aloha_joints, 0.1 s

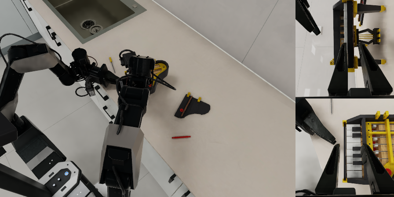R joints 31 118 -106 29 19 -17, 414 -35 141, 44 67 -60, 83 -56 0, 29. L joints -22 128 -53 -76 -49 93, 404 23 69, 28 -96 0, 0 0 -100, 19. Camera 96 -385 750, 40 33 -85, 63 -77 -1
[-0.392, 2.239, -0.931, -1.323, -0.863, 1.618, 0.18, 0.535, 2.056, -1.856, 0.508, 0.329, -0.296, 0.28]

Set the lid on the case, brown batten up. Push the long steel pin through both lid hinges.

[-0.373, 2.207, -0.910, -1.278, -0.873, 1.602, 0.41, 0.511, 2.051, -1.846, 0.493, 0.312, -0.285, 0.19]
